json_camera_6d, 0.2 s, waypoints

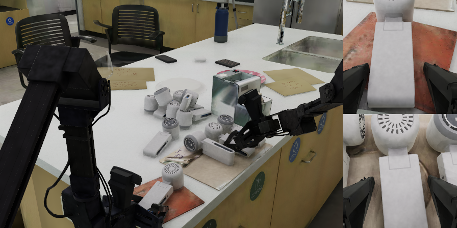R 183 85 1120, -56 27 78, 69 -36 63, 62. L -42 214 869, 50 -10 86, 85 22 -47, 62. Camera 577, 0 -91 -42
{"right": {"position": [0.183, 0.085, 1.120], "rotation": [-0.454, -0.891, -0.015, 0.690, -0.362, 0.627], "gripper": 0.062}, "left": {"position": [-0.042, 0.214, 0.869], "rotation": [0.147, -0.970, -0.195, 0.853, 0.225, -0.472], "gripper": 0.062}}

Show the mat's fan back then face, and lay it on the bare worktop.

{"right": {"position": [0.183, 0.086, 1.120], "rotation": [-0.459, -0.888, -0.011, 0.695, -0.367, 0.619], "gripper": 0.021}, "left": {"position": [-0.043, 0.218, 0.869], "rotation": [0.146, -0.971, -0.187, 0.853, 0.220, -0.474], "gripper": 0.021}}
